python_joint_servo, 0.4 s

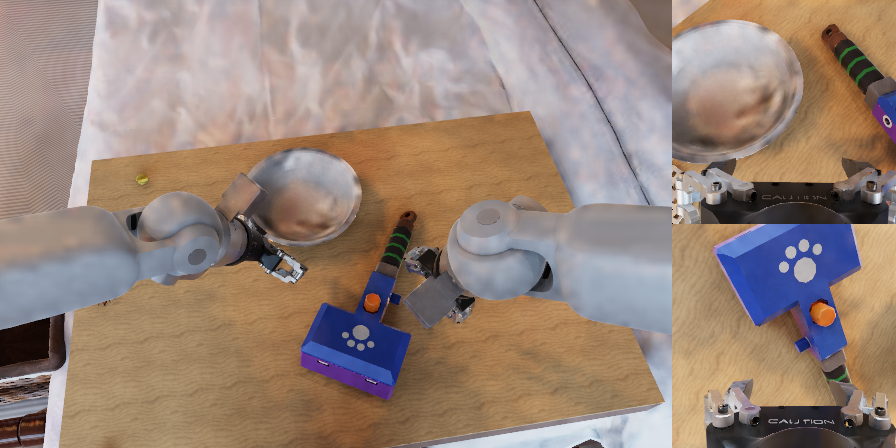R joints -117 -46 77 120 17 -26 -47, 435 -146 225, 29 7 -95, 73 62 27, 75. L joints 139 44 -90 -107 -106 34 -18, 527 79 183, 38 -34 -86, -69 -73 -2, 101. Camera 86 -6 977, 53 0 -85, 0 -100 0
right.servo_j([-2.036, -0.795, 1.337, 2.101, 0.291, -0.450, -0.825])
right.gripper.move(0.075)
left.servo_j([2.426, 0.765, -1.577, -1.859, -1.849, 0.592, -0.317])
left.gripper.move(0.101)

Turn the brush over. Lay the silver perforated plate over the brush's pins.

right.servo_j([-2.059, -1.026, 1.327, 2.069, 0.255, -0.452, -0.828])
left.servo_j([2.303, 0.792, -1.390, -1.694, -1.563, 0.577, 0.090])
